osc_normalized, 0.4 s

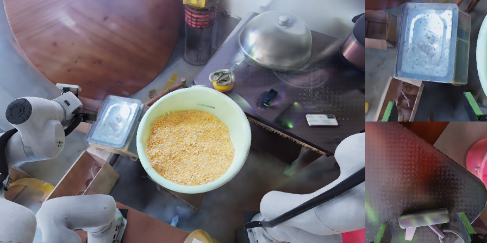R 332 -821 624, 0 1 -100, -98 -18 0, 88. L 353 443 802, 49 3 -87, 2 -100 -2, 87. Camera -92 -3 1528, 52 3 -85, 4 -100 -1

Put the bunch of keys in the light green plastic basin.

[-0.002, 0.004, -0.060, 0.000, 0.000, 0.000, -0.91, 0.000, 0.000, 0.000, 0.000, 0.000, 0.000, -0.99]
